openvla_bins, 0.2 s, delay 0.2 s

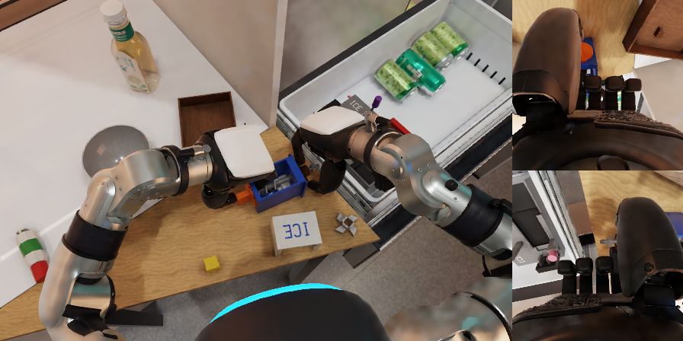R 92 1 648, -55 56 62, -41 -83 38, 36, tips -65 74 186, -70 128 192, -56 85 122, -74 95 117, -93 101 109. L -18 36 608, 18 47 87, -90 44 -5, 37, tips -25 -67 197, -26 -125 203, -29 -83 134, -49 -88 131, -70 -93 128. Camera 630, 0 -41 -91

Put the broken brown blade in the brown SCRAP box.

128 128 127 128 128 128 112 128 128 128 128 128 128 128 128 128 128 128 128 128 128 128 128 128 128 128 128 128 56 128 128 128 128 128 128 128 128 128 128 128 128 128 128 128
